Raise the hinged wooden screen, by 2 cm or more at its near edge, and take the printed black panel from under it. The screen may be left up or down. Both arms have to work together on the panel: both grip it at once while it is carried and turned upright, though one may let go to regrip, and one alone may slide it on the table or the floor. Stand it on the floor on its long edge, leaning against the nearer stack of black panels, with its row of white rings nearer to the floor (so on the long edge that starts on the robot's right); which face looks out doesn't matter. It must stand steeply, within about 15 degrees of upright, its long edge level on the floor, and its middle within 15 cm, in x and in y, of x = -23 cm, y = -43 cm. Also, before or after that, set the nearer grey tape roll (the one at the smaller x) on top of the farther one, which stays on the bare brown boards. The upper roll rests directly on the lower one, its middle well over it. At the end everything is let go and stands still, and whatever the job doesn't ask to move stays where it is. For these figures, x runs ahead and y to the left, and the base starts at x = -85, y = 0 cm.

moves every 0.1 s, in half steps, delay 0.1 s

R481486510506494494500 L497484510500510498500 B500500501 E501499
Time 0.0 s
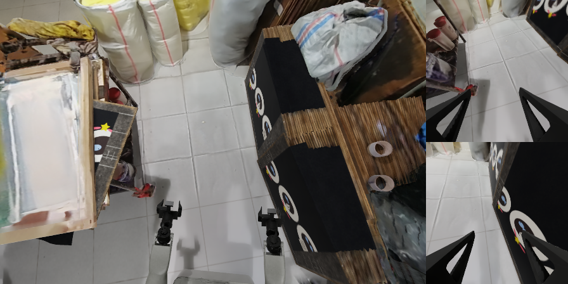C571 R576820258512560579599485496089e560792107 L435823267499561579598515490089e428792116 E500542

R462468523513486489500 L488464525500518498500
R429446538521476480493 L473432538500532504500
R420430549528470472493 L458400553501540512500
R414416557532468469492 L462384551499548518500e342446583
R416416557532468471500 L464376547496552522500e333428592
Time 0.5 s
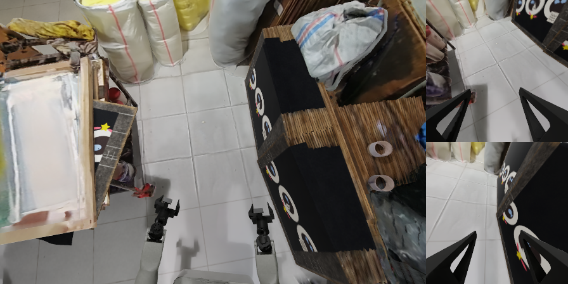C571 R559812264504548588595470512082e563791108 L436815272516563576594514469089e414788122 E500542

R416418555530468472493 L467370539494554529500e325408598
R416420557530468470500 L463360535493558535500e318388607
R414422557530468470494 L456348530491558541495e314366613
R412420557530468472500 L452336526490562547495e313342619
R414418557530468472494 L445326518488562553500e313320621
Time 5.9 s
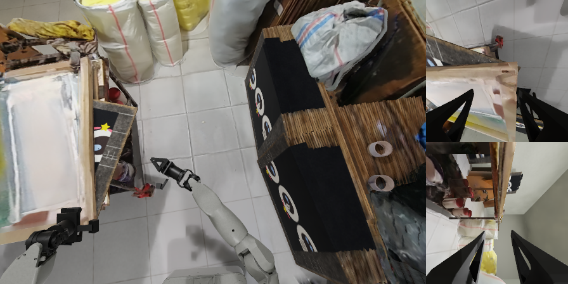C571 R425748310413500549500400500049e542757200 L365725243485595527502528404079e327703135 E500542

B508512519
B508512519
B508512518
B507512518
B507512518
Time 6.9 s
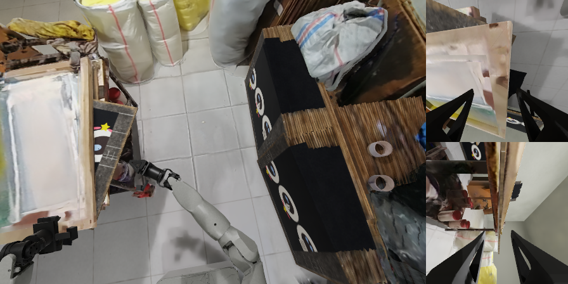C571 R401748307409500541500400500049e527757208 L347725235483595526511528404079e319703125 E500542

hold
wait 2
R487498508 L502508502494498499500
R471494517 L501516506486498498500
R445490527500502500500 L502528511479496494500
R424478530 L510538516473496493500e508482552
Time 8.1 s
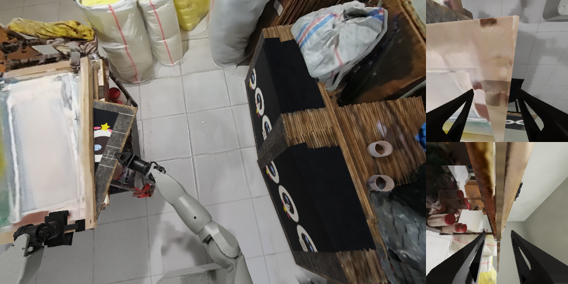C571 R382747317409500542500400500049e504746213 L348739237485599507514509401079e320702133 E500542

R462494512 L496518499
R475492502500500500460 L499514496500498500460
R488494500500500498460 L499508496498498500460e499492496
R498500500500500498465 L498504498498500500460
R504500503500500500485 L497496506504500501460
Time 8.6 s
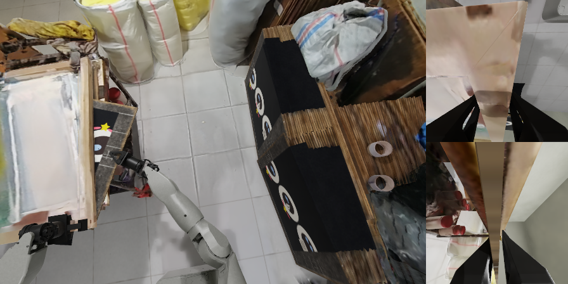C571 R376746318409500541500400500010e497741213 L347742236485599506515508402046e320702132 E500542

R504500503500500500494 L499498504502502500460
R504500503500500500494 L497498504502500500460
R502498502500500500494 L499498504
R502500500 L499498504
L499500504
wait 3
L500480502
L499460506
L499442508
L498426510
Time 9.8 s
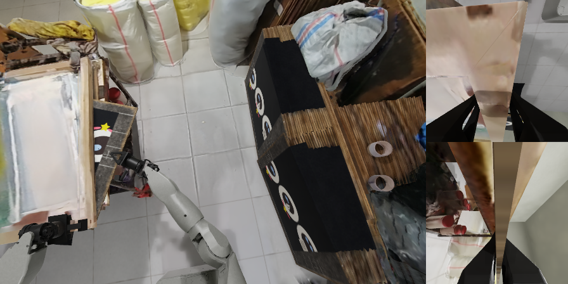C571 R376746318409501541499400500006e497741213 L347742236486599505516507401046e320701132 E500542

L496410513
L495394517508502503490e497448516
L492376521510502504490
L492358523512502504490e497426516
L492344523514502502490e498416512
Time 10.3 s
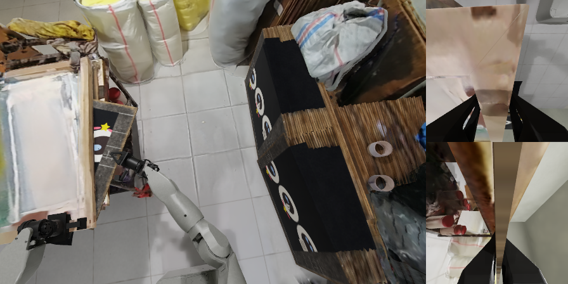C571 R376746318409501541499400500006e497741214 L347740236487599500516502401045e320697135 E500542

L492356525514502502490e498426512
L491348529514502502490e500418512
L491358527515502505490e500432510
L493368531515502505490e501444508
L492380533517502505490e501456506
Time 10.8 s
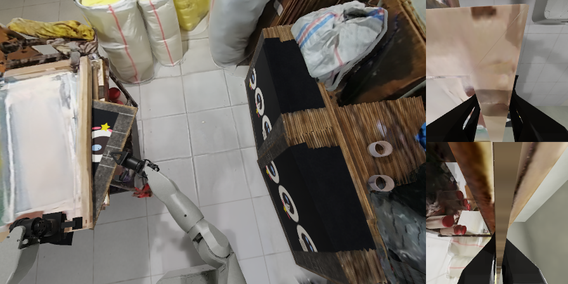C571 R376746318409501541499400500006e497741214 L347733236487599497516499401045e320690136 E500542

L490392535519502505490
L500500500500500500490
L500500500
L499488506
L501486506
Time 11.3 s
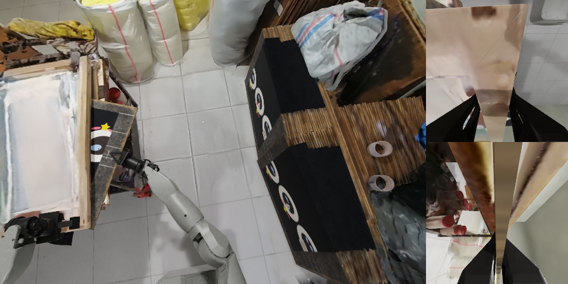C571 R376746318409501541499400500006e498742213 L347729236488599496516498401045e320687137 E500542

L499486506
L499486506
L501486506
L501486506
L499486506
L499486506
L499488504
L499488504
R506500491500502500494 L499490504
R512500480500506500494 L499490504
R524496464502508502494 L499490504
R533498451500512502494 L499492504
R541498440500514502494 L499492504
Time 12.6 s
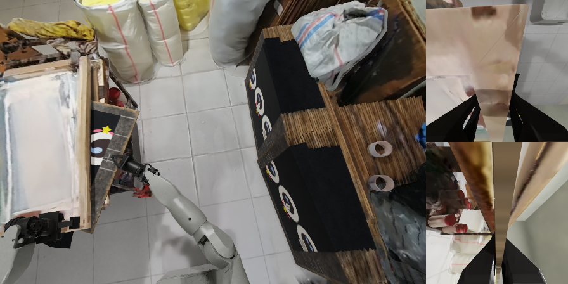C571 R378746313410502544498400500006e504748211 L347729236488599496516498401045e320687137 E500542

R545500435502514502494 L500492502
R551502425500516502494 L498492502
R554502420500518500494 L500494502
R557500412502518502494e579552454 L500494502
R558502408500518502494 L498494502
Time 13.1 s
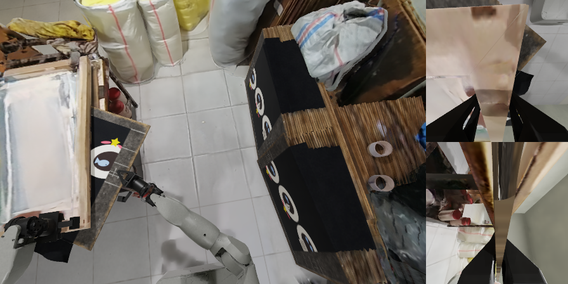C571 R389746294417501555499400501006e521763201 L347729236488599496516498401045e320687137 E500542

R562502409500516500494 L500494502
R564498409500516500494 L500494502
R566500410500514502494 L498496502
R568500410502514502494 L500496502
R571500415502512502494 L500496502
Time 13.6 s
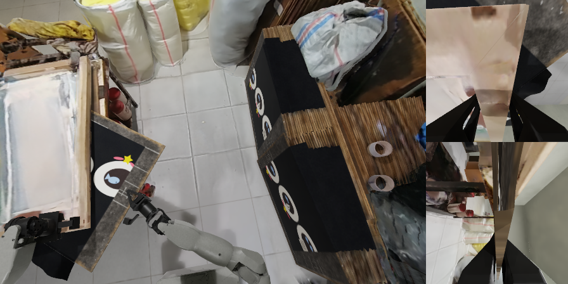C571 R403746272425501566499400501006e539773189 L347729236488599496516498401045e320687137 E500542

R575500415500510500494 L500496502
R582500422500506500494 L500496502e500488500
R587500427500506500494 L500496502e500488498
R592502434 L500494502
R597500441
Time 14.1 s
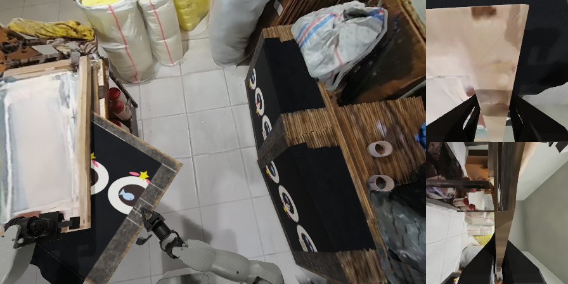C571 R422746253429501571499400500006e558776177 L347729236488599496516498401045e320686137 E500542

R605502455500498500494
R608502463500496500494
R606502475500494500494
R572502484
R569502487500496500494
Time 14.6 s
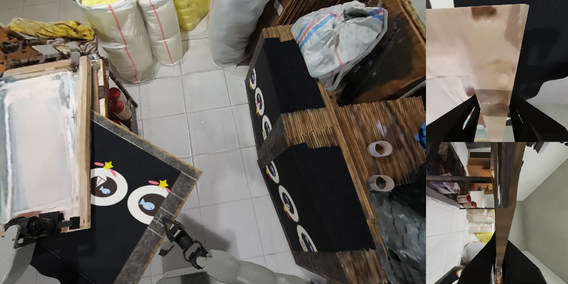C571 R446746245427500569500400500006e583770166 L347729236488599496516498401045e320686137 E500542

R548502492
R565504497500494500494 L498506500
R549502500 L498506500
R566504503500494500494 L498514500504500501490
R551502500 L498514500
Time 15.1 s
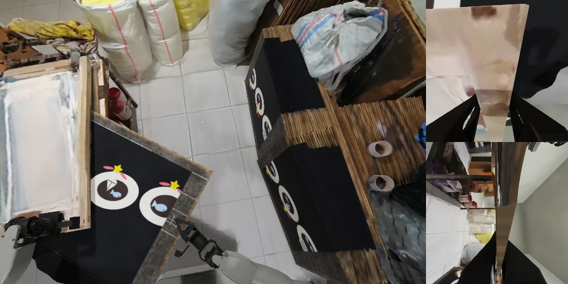C571 R460746244424500565500400500006e597761161 L347729236487599496516498401045e320686136 E500542

R567504509500492498494 L498530502506500501490
R549502508498494498494 L500530502
R565500513500492500494 L498546502508500501490
R549502510 L498546500
R549502512500494500494 L496562499506500501490
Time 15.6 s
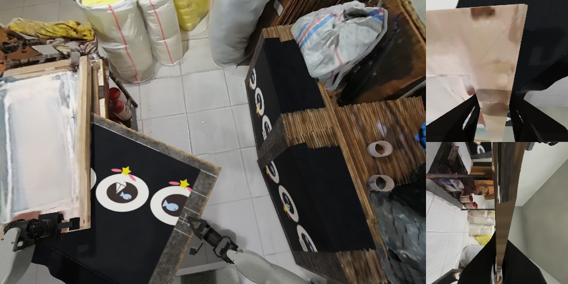C571 R473746246420500560500400500006e609750158 L347729236487599500516502401046e319686135 E500542

R548504516498494498494 L496580499506500501490
R531500511e518478491 L496584499506500501490
R515500507e505494493 L496576499506500503490
L498558498
L498546498e499520494
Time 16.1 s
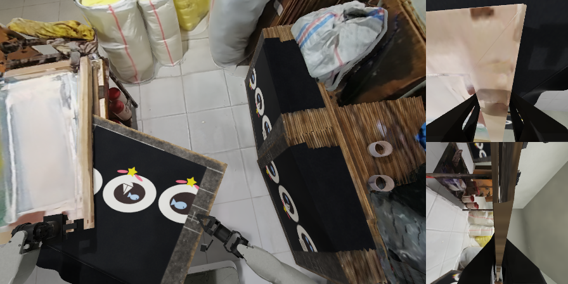C571 R481747248418502557499400501006e615743156 L347736236486599505516507402046e319688132 E500542

L496542499e501518496
L496544497
L498542500
L498542500
L498534498
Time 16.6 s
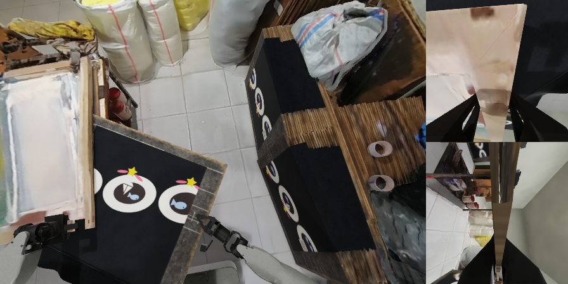C571 R481747248418502557499400501006e615743155 L347738236486599506516508402046e319690132 E500542

L496528497
L496526497
L496526497498502500531
L497528495498500500531
L497528495498500500528
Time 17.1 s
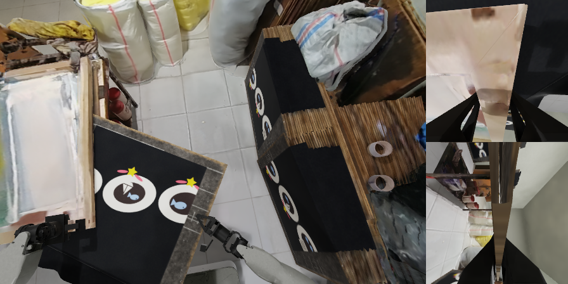C571 R481747248418502557499400501006e615744155 L347737239485598511514513402069e318690131 E500542

L500534478488498498507
L504536474487498496500
L508530477488498496500
L509524481490500496500
L508490487498502498500
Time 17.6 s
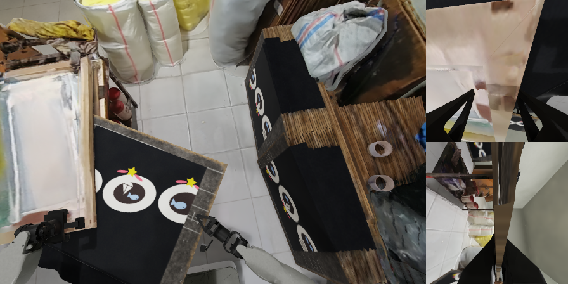C571 R481746248418501558499400501006e615744155 L346739239484598510515513402076e318690131 E500542

L505454495508502501500
L508442477528504501500
L509444457543506499500
L505484434541506497500e489510360
L498506439525504496500e494510390
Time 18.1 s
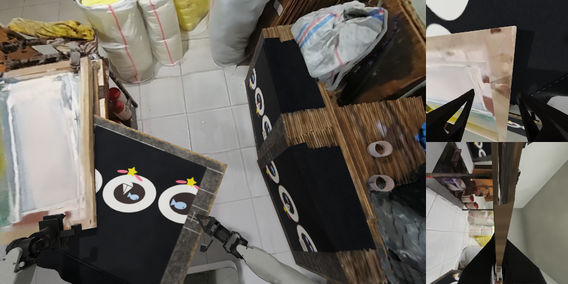C571 R481746248418501558499400501006e615744155 L349729235485594532510533406076e317690119 E500542

L502522441523504496500e502510393
L505520456517504497500
L510520449521506497500
L511520445529508497500
L513522433535510496500
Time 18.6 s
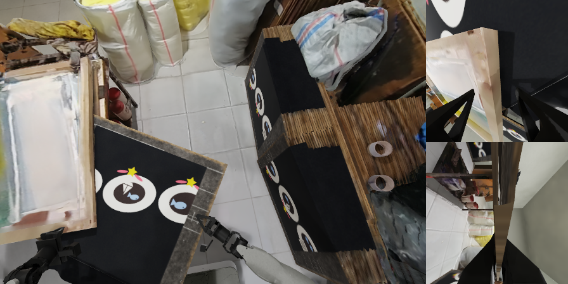C571 R481746248418501558499400501006e615744155 L351732226490584553506554416076e318691095 E500542

L508524426535510496500e534492354
L509516435537512498500e541484361
L513518433537512498500e546478370
L512520437535512498500e548474382
L510520441533512499500e548468396
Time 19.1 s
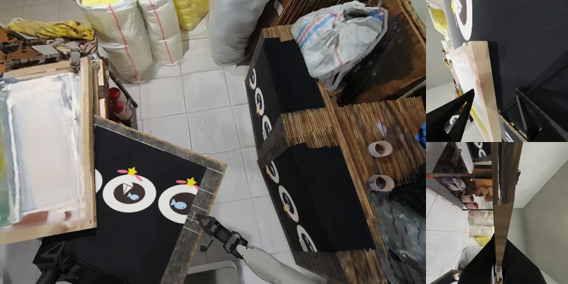C571 R481746248418501558499400501006e615744155 L354735214498563578500578437076e325689069 E500542

L507518446531512499500
L508518455527510498500
L508516463527510498500e527458458
L509510467527510498500e518446475
L514520466529512497500e512444486
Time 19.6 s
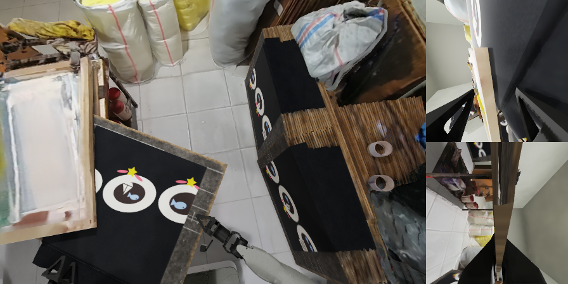C571 R481746248418501558499400501006e615744155 L356735206506539592495592461076e333683053 E500542

L513534458527512494500e509450493
L507538459523508496500
L504536466521506495500
L508524475521508495500e488476524
L508520479521506495500e480470537
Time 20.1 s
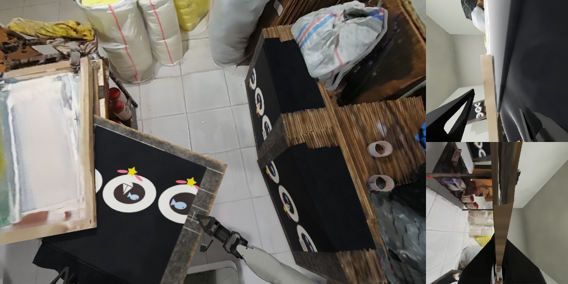C571 R481746248418501558499400501006e615744155 L358741198514516598497599484076e334676054 E500542

L512528478521508495500e474474548
L515544472517506493500e474486548
L510538479511504494500
L510526487507504495500
L507508509504502499495e482492538
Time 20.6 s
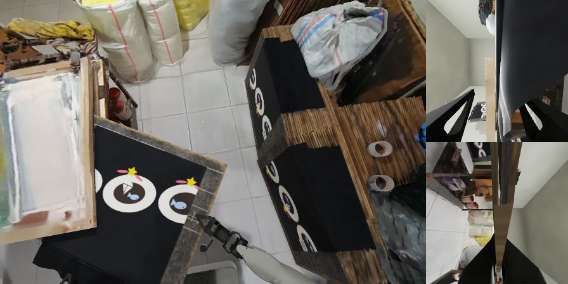C571 R481746248418501558499400501006e615744155 L360746193518501598500600499076e330673062 E500542

L506502525502500500495e478490547
L513506543e472500558
L520516552
L519514556496502497494
L517506558498502498494
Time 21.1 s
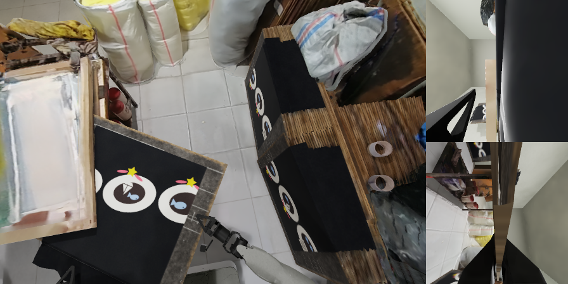C571 R481746248418501558499400501006e615744155 L363746203519500598500600500069e325675072 E500542

L513498557500500500481e480524547
L513498555500500500484e482522546
L514510541498500500484
L512518526496500497493
L506506513498500498460
